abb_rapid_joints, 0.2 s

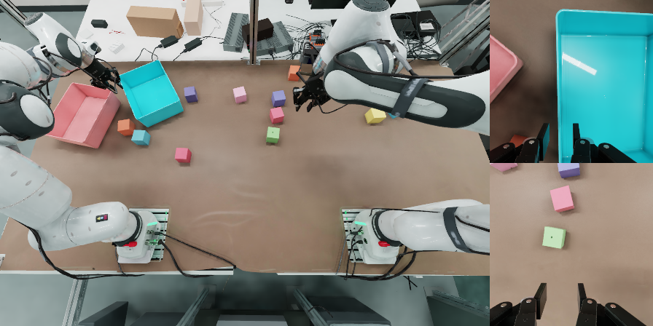R joints 13 -7 24 -119 8 116 34, 413 -177 330, -1 11 -99, -1 -99 -11, 39. L joints 14 25 2 -100 -11 126 -7, 653 673 177, 8 -11 -99, 46 -88 14, 30. Camera -9 32 938, 32 2 -95, 0 -100 -2
T_ROB_R: MoveAbsJ [13.3,-7.2,23.6,-118.9,8.3,116.2,33.8], vmax, fine, tool0;
T_ROB_R: g_MoveTo 39.5;
T_ROB_L: MoveAbsJ [13.7,25.0,2.4,-100.0,-11.1,126.0,-7.0], vmax, fine, tool0;
T_ROB_L: g_MoveTo 29.6;

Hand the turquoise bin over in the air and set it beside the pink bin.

T_ROB_R: g_MoveTo 39.7;
T_ROB_L: MoveAbsJ [13.5,26.3,3.0,-98.2,-9.6,124.4,-8.3], vmax, fine, tool0;
T_ROB_L: g_MoveTo 29.2;
